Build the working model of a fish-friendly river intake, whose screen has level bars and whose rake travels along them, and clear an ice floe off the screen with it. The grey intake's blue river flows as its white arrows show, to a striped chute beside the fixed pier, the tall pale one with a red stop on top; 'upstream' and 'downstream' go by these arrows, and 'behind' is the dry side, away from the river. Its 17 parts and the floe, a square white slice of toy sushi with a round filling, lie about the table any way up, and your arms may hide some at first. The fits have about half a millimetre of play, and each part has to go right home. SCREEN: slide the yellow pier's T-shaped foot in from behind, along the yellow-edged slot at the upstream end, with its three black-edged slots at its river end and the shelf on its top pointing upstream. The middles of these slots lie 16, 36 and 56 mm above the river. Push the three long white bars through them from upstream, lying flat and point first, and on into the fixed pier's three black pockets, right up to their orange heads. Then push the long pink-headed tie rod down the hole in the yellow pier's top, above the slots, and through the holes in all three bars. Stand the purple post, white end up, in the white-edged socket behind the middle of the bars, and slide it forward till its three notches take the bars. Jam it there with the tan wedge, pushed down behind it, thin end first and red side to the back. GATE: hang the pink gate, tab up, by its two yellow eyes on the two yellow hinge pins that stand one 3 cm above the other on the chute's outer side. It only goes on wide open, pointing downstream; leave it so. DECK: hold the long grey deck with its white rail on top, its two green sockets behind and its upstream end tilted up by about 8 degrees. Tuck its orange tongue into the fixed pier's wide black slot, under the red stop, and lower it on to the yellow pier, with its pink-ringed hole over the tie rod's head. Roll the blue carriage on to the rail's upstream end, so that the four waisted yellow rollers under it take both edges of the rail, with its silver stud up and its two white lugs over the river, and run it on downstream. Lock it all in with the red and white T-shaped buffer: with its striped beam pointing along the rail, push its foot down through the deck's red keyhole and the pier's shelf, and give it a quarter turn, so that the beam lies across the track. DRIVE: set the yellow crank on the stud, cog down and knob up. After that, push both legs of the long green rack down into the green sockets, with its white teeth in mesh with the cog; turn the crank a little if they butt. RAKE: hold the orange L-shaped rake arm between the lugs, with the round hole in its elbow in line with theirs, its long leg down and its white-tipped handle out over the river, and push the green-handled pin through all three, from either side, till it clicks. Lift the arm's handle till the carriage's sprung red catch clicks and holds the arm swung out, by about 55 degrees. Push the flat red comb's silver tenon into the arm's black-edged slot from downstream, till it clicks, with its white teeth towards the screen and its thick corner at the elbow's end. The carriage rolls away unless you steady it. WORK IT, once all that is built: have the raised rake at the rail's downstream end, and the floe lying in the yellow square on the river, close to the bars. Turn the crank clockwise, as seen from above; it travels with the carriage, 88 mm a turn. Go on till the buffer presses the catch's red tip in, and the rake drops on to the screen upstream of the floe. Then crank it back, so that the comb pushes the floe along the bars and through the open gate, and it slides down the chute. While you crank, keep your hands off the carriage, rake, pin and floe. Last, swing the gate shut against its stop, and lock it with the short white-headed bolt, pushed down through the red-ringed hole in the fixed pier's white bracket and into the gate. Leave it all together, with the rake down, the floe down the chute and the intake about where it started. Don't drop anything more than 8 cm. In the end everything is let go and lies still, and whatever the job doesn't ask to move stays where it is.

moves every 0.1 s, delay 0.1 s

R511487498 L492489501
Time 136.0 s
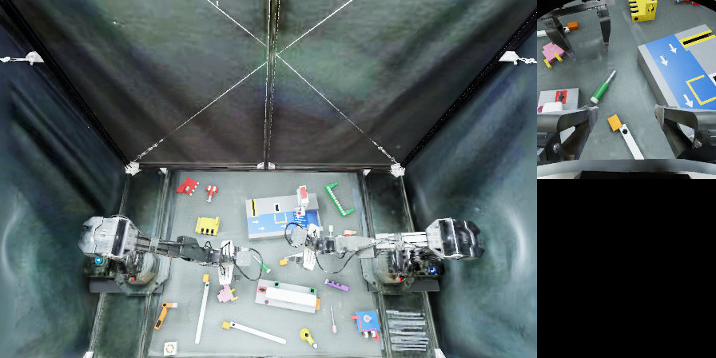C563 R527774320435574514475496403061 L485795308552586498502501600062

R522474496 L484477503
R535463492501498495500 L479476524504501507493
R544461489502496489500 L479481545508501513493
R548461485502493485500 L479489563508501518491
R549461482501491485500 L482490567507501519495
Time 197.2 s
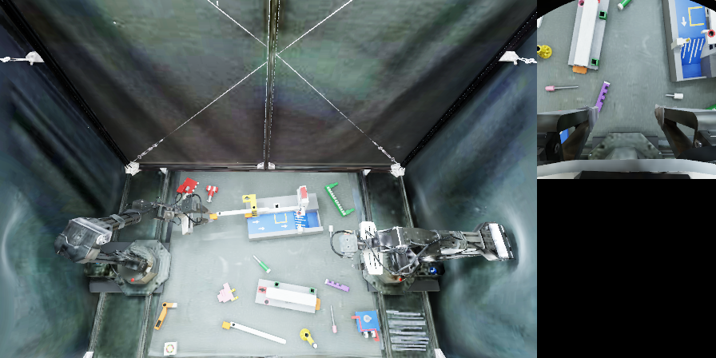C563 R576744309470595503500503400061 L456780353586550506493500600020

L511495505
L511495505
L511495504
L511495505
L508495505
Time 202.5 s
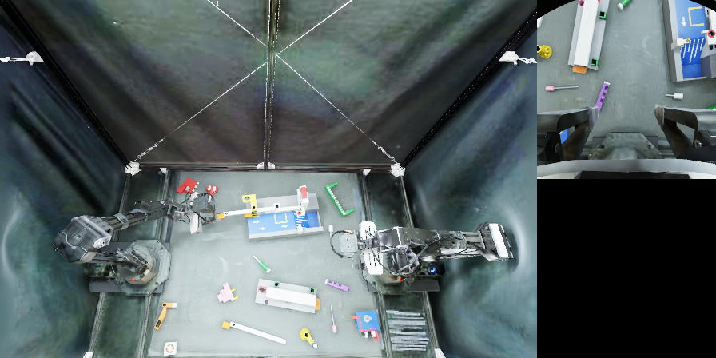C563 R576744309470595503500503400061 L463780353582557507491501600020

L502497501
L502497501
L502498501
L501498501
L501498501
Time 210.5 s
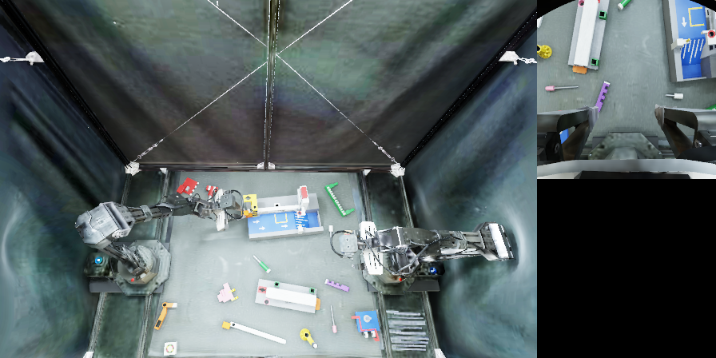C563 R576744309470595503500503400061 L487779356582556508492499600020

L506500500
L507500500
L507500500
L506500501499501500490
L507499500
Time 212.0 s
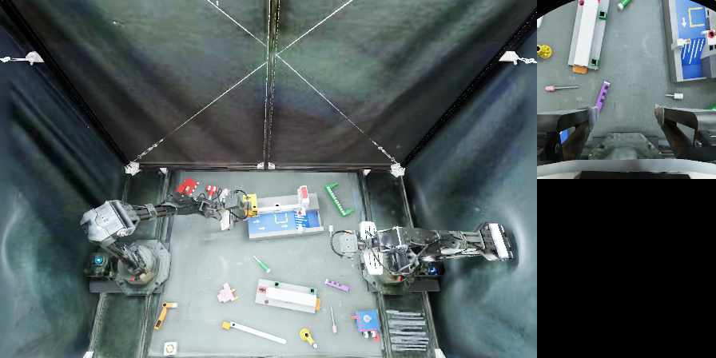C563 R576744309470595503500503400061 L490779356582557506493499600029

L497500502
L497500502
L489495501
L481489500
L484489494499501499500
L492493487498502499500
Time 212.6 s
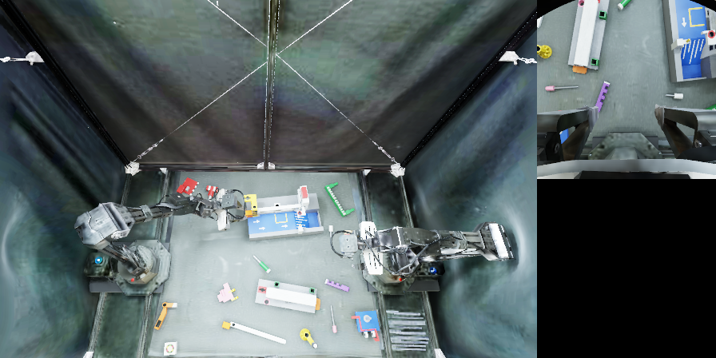C563 R576744309470595503500503400061 L487777355582557506493499600028

L502498478496504498507
L508500473495505498507
L512502466494506497508
L514503463494507496505
L516503450492509495500
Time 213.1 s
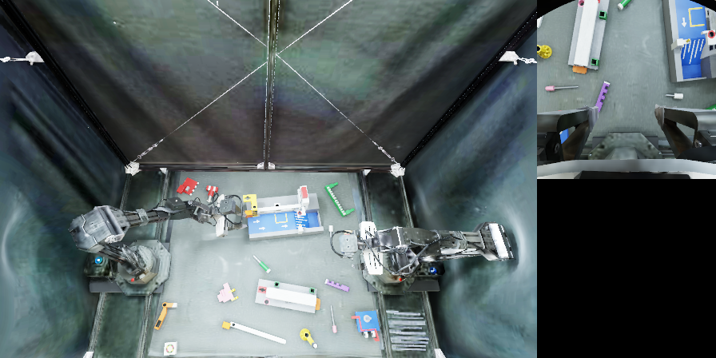C563 R576744309470595503500503400061 L489775346585553498499505600037

L518505438489510495500
L517506428488512495500
L514505425488511494500
L509505425488510494500
L505505425488510495500
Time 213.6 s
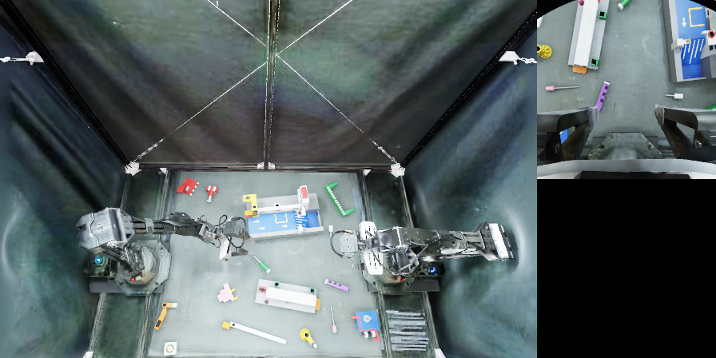C563 R576744309470595503500503400061 L496774319588543477516519597039

L499506425488509496500
L495506425489508495500
L488509426491506496500
L483510428492505496500
L475514433495504498500
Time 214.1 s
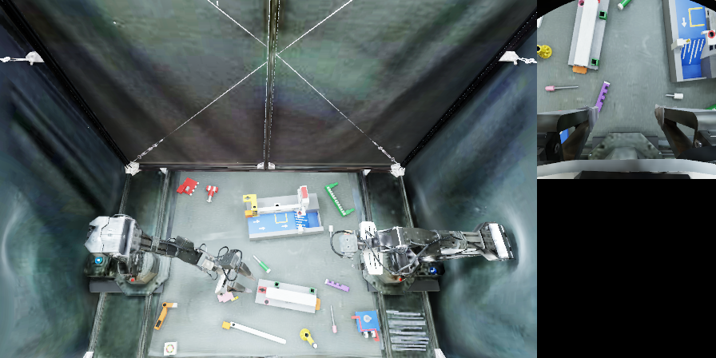C563 R576744309470595503500503400061 L495775286587530460531531590039

L469517438497502498500
L463522450501500498500
L459525459505498498500
L456526474510497498500
L455527483514496497500
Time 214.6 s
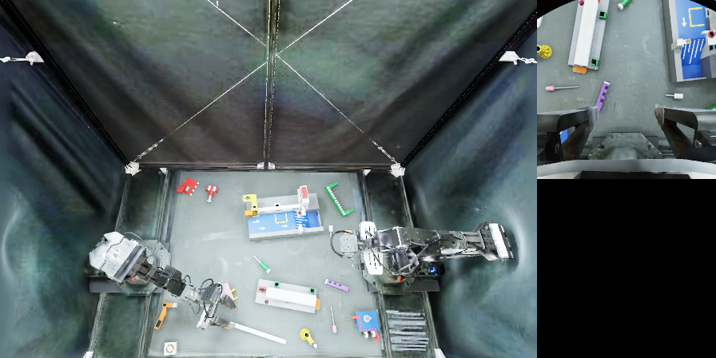C563 R576744309470595503500503400061 L480781261587525458535529589039

L458525495516496496500
L460523503518496495500
L469523509517496495500
L475525512515497495500
L485525511510498498500
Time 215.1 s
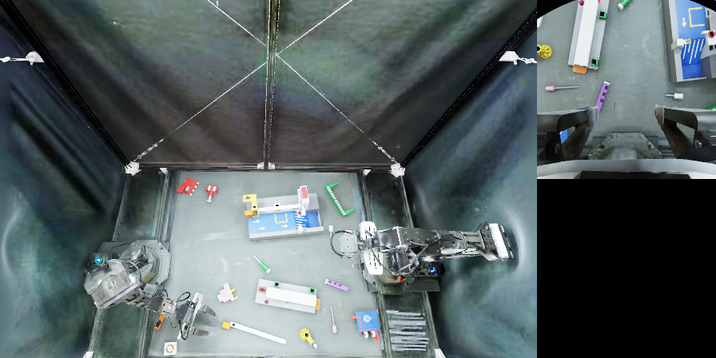C563 R576744309470595503500503400061 L464789257591526467533507594039

L492524509506499499500
L497517507503499500500
L498510504
L498505502
L498504501
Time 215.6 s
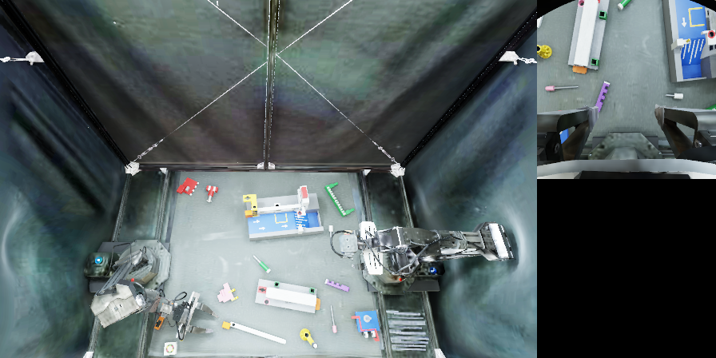C563 R576744309470595503500503400061 L462796259592526470531500595039

L498503501
L499503501
L499502501
L499502501
hold
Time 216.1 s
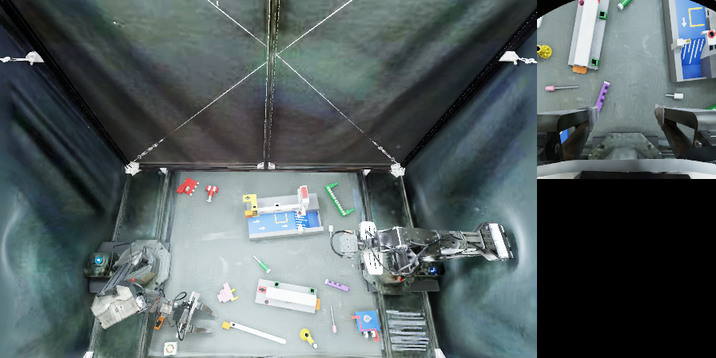C563 R576744309470595503500503400061 L462796260592526470531500595039

hold
hold
L507503499501501501500
L513505497
L517507498
L515506498
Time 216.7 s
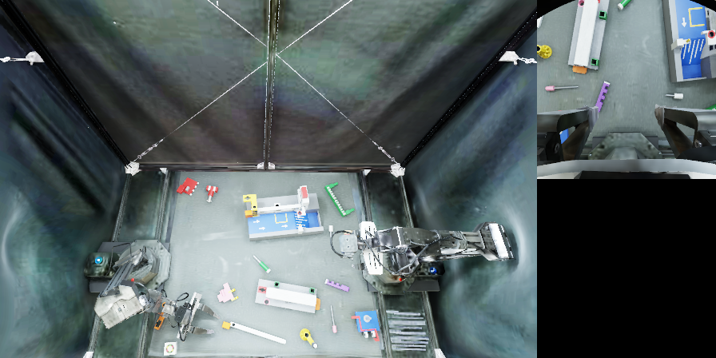C563 R576744309470595503500503400061 L463797259591527469532500595039

L510503499
L509502498
L510502498
L510502499
L510502500
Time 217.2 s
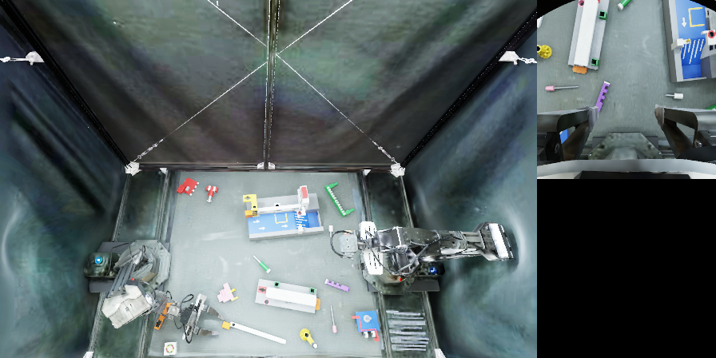C563 R576744309470595503500503400061 L467799257591527469533500595039

L510502499
L510501499
L507501500
L504500501
L503500501
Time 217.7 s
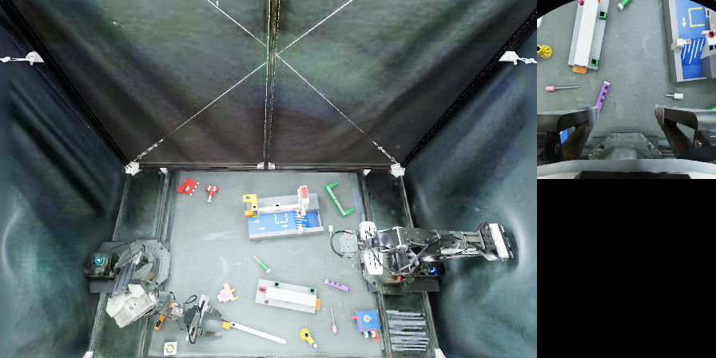C563 R576744309470595503500503400061 L469800257591527469533500595039

L503500501
L503500501
L502500502
hold
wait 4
L501500501501500501462
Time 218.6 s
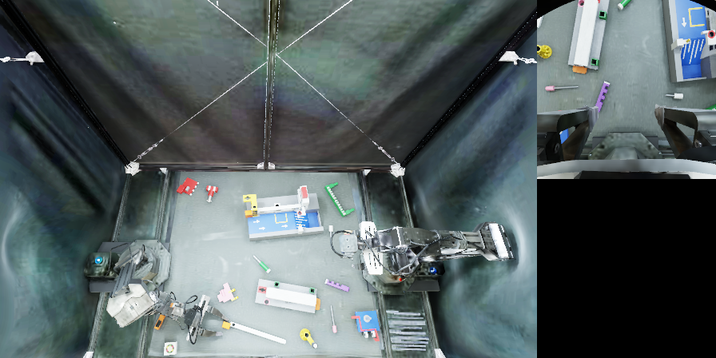C563 R575744309470595503500503400061 L470800257591527469532499595039

L501500501501500501462
L500500500500499500475
L500500500500499500481
L499500500500500500481
L499500498500501500481
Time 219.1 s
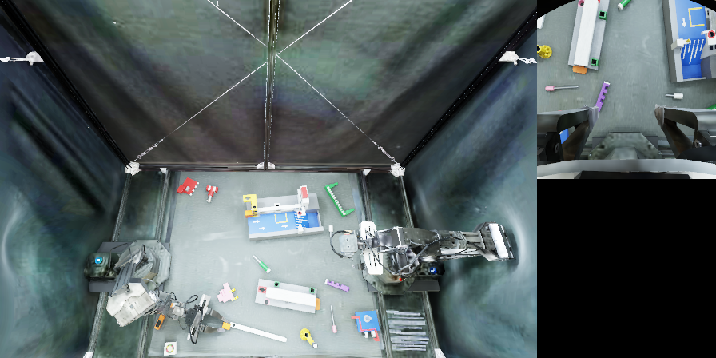C563 R575744309470595503500503400061 L471800257591528470531499595020

L499500498
L499500498
L499500498
L499500498
L499500498
L499492500
L499483500
L509476508498499499490
L520472517495497498490
L529472530493495496490
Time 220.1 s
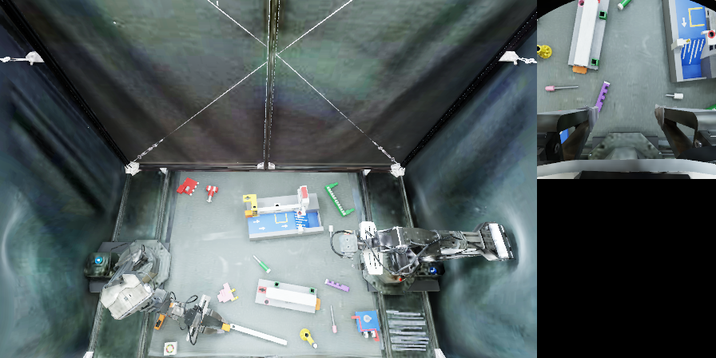C563 R575744309470595503500503400061 L472795257591527469533500595020

L533471537492495494490
L533468544491495493490
L533464550490495492490
L528462557492495490490
L523462560493495489490
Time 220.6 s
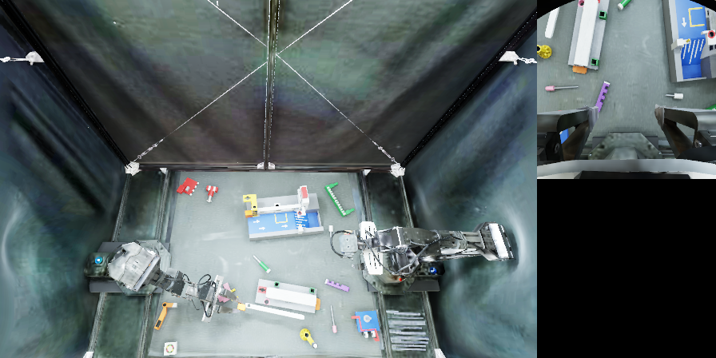C563 R575744309470595503500503400061 L485783275595517473526509596020

L515462561495495489490
L510462562496496489490
L502464562498496490490
L496467562499496491490
L488469560501496492490
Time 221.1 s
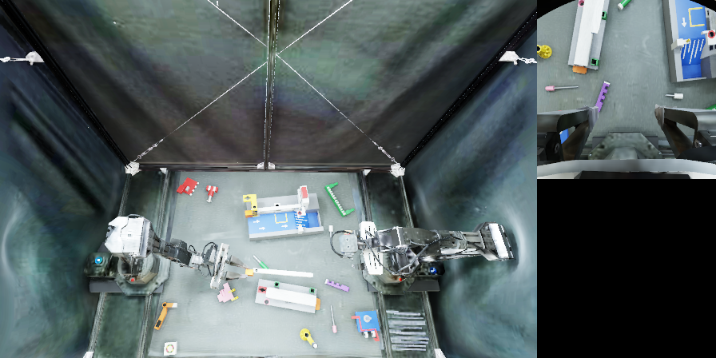C563 R575744309470595503500503400061 L490769302598502479520513597020

L483471558502496492490
L477476555504496494490
L473478553505496495490
L467483549505496497490
L463486546506496499490
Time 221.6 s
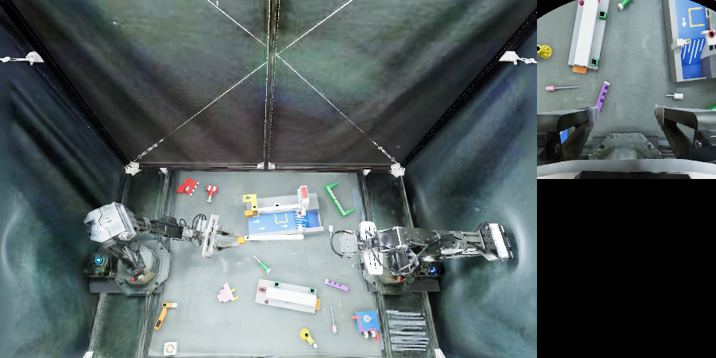C563 R575744309470595503500503400061 L482759327599494486515507599020

L459492541506496501490
L457495538506495503490
L454500532505495505490
L452503528505495507490
L450508523504494509490
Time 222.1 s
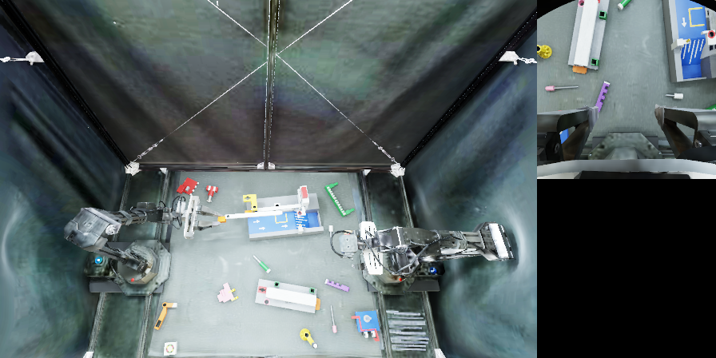C563 R575744309470595503500503400061 L463757343600500492508500600020

L448511520503493510490
L447516514501493512490
L446519511500493513490
L450521505498493512490
L454521502498493511490
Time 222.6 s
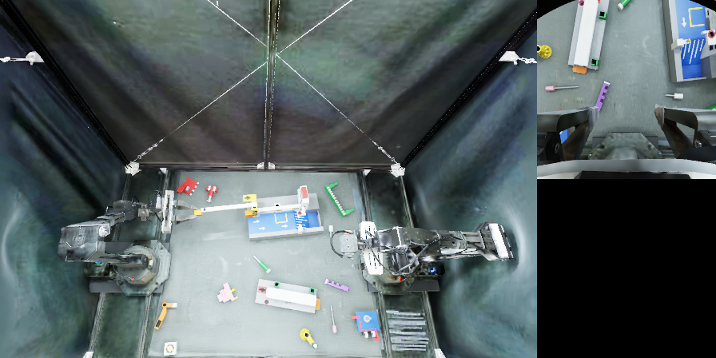C563 R576744309470595503500503400061 L441763351598517502498496600020

L469523498497495508490
L481525497498496505490
L499521498
L510514500
L515506502
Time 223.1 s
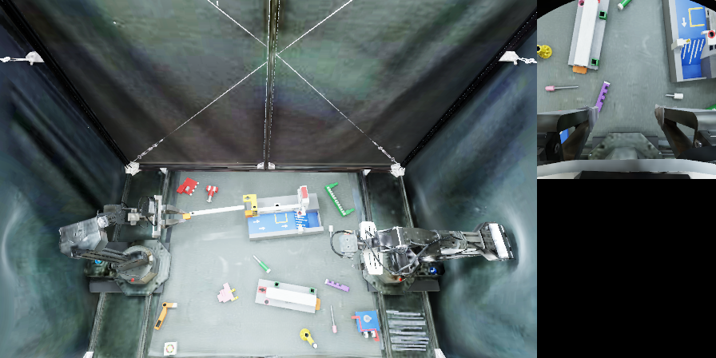C563 R576744309470595503500503400061 L432773350596528508492497600020

L516502501
L510501502
L505500502
L502500501
hold
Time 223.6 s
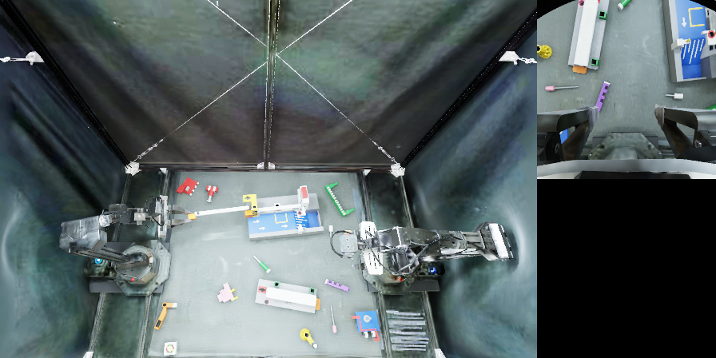C563 R576744309470595503500503400061 L436774350596528508493497600020

hold
hold
hold
hold
hold
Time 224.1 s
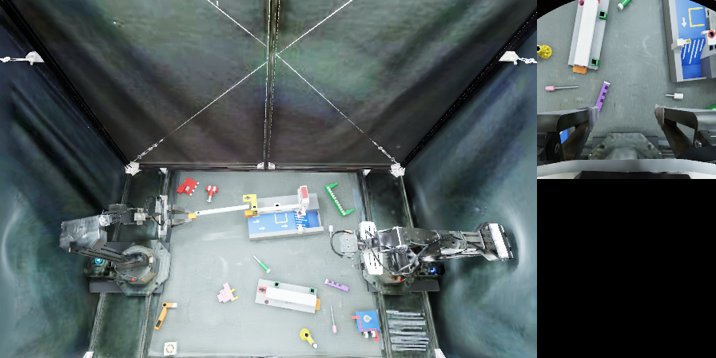C563 R576744309470595503500503400061 L436774351596527509492498600020

hold
L501501499498503499490
L500501500497506499490
L502500501498505499490
L503499503
L502499502
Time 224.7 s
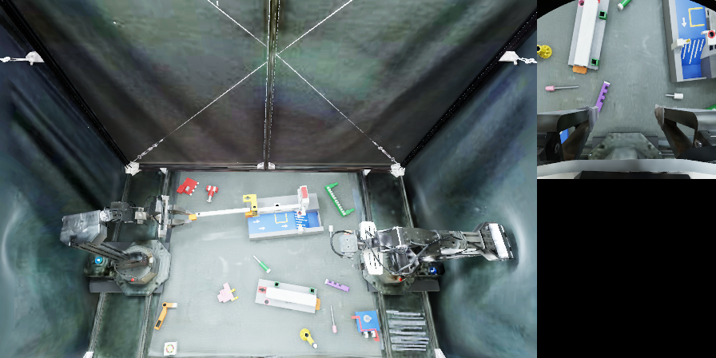C563 R576744309470595503500503400061 L436774350596526503496501600020

L500499504
L499499504
L499499504
L499498504
L499499503
hold
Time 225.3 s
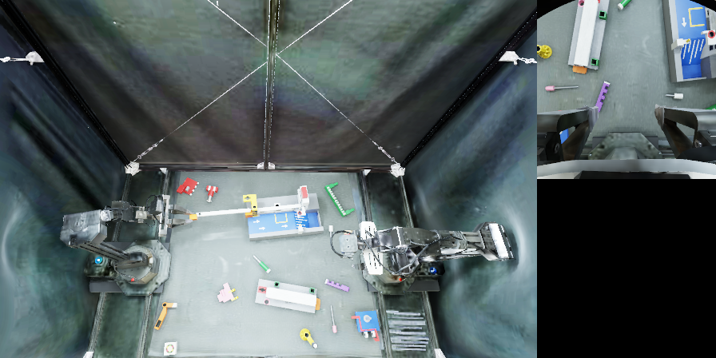C563 R576744309470595503500503400061 L437774350597526503497502600020

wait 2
L503499501501499501490
L505498502502499501490
L508498501
L509499500
L506500499
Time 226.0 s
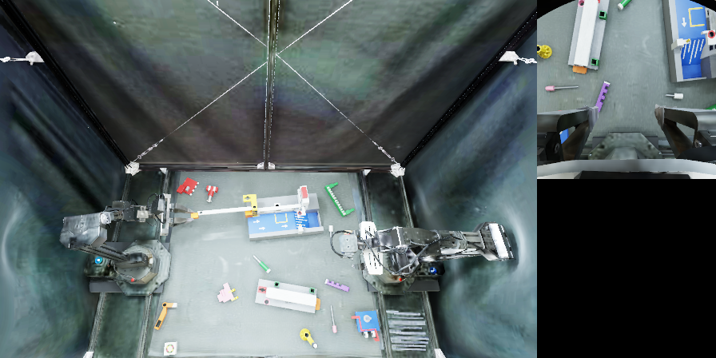C563 R576744309470595503500503400061 L438774351596527504496499600020

L506500499
L507500499
L506500498
L506500499
L507500499
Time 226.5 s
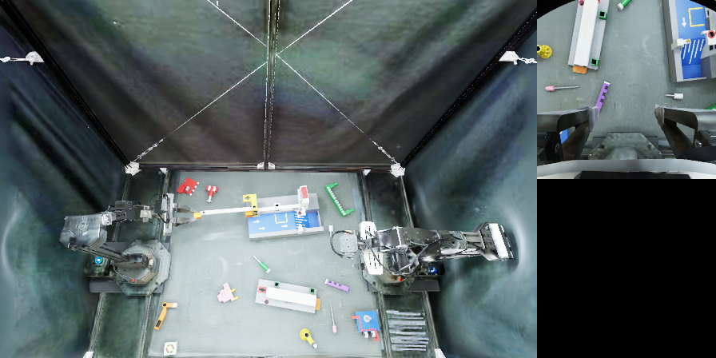C563 R576744309470595503500503400061 L441774352596527504496499600020

L508500499
L508500499
L508500499
L508500500
L508500500
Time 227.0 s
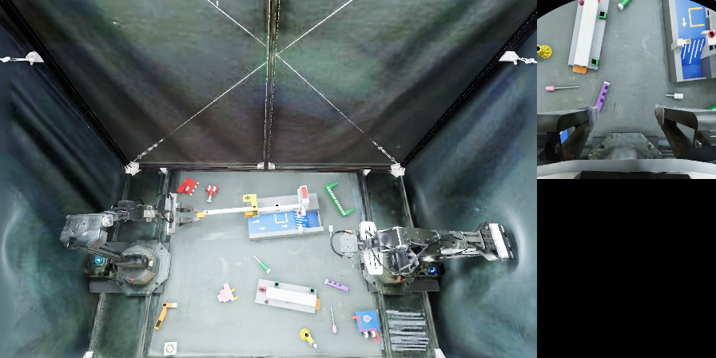C563 R576744309470595503500503400061 L444774352596527504496499600020

L507500499
L508499500
L509499500
L509499500
L507500501
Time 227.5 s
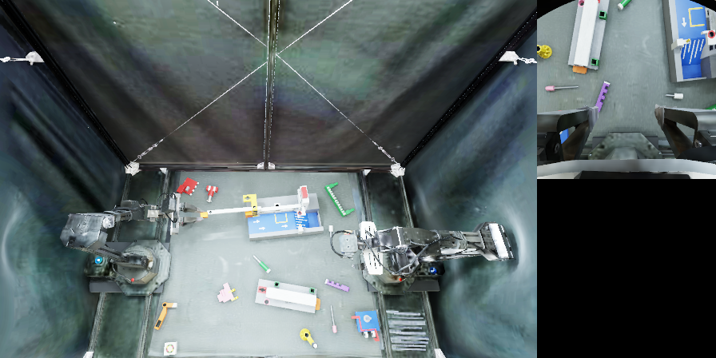C563 R576744309470595503500503400061 L447774352596527504495500600020

L508500501
L508500501
L509500501
L507500500
L507500501
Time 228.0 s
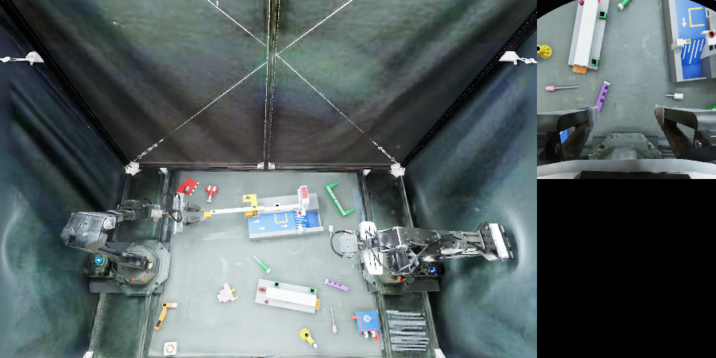C563 R576744309470595503500503400061 L450773352596527505495499600020

L508500501
L509500501
L507500501
L507500500
L508500500
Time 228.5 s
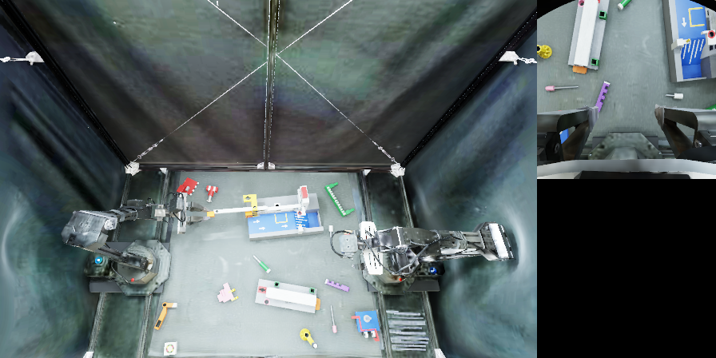C563 R576744309470595503500503400061 L453773353596527505495499600020

L509501501
L508501501
L508501500
L508500500
L509500501
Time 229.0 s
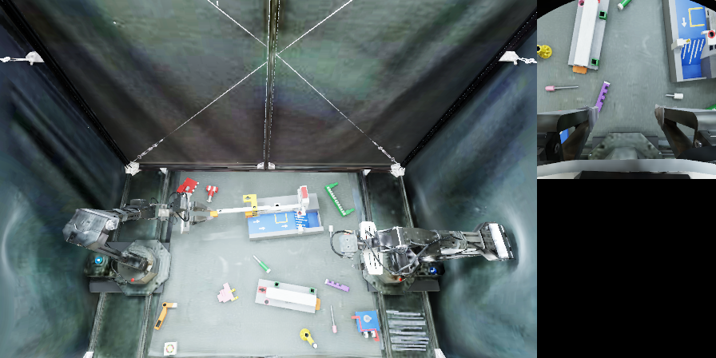C563 R576744309470595503500503400061 L457773353596527505495500600020

L507500500
L507500501
L508500501
L509500501500500499490
L508500500
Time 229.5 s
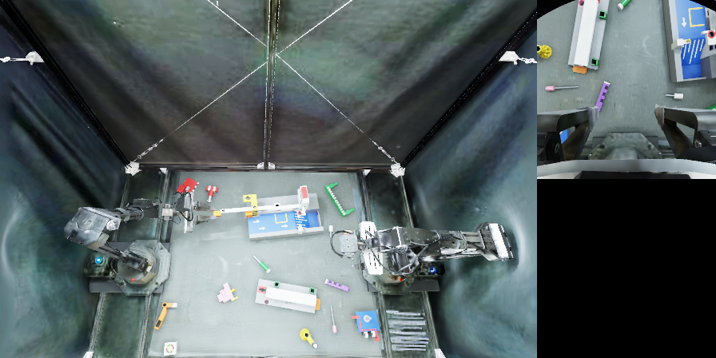C563 R576744309470595503500503400061 L460773353596527505495500600020

L507500500
L508500501
L509500501
L508500501
L508499501
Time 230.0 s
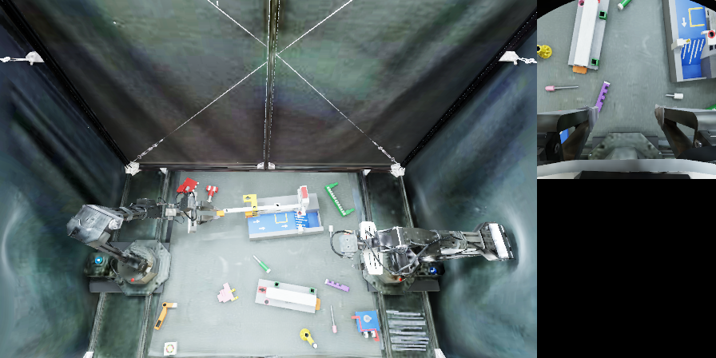C563 R576744309470595503500503400061 L463773354596527505495501600020

L508499501
L509500501
L509500501
L509500501
L509500501
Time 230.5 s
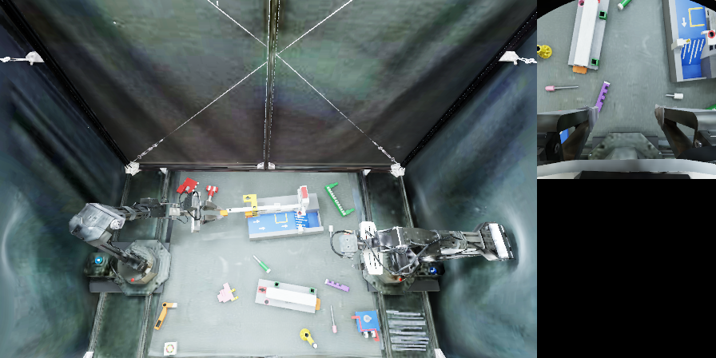C563 R576744309470595503500503400061 L466773354596527505495501600020

L509499501
L509500501
L509500501
L509499501
L509500501
